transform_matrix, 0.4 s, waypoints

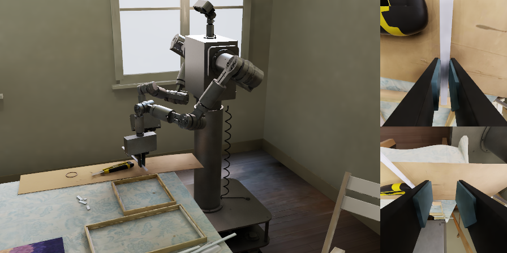R 349 -12 95, 1 50 -87, -100 0 -1, 31. L 420 132 40, 0 0 -100, -98 -18 0, 9. Base. Camera 775 1836 864, -32 -88 -34, -94 34 0
right matrix: 0.000 -1.000 0.008 0.349 -0.867 0.004 0.498 -0.012 -0.498 -0.007 -0.867 0.095; gripper: 0.031
left matrix: 0.182 -0.983 -0.001 0.420 -0.983 -0.182 0.000 0.132 0.000 0.001 -1.000 0.040; gripper: 0.009
base: 0.000 0.000 0.000

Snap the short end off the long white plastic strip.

right matrix: 0.002 -1.000 0.007 0.348 -0.867 0.002 0.498 -0.012 -0.498 -0.007 -0.867 0.094; gripper: 0.030
left matrix: -0.001 -1.000 -0.007 0.345 -1.000 0.001 0.007 0.253 -0.007 0.007 -1.000 0.055; gripper: 0.000
base: 0.000 0.000 0.001
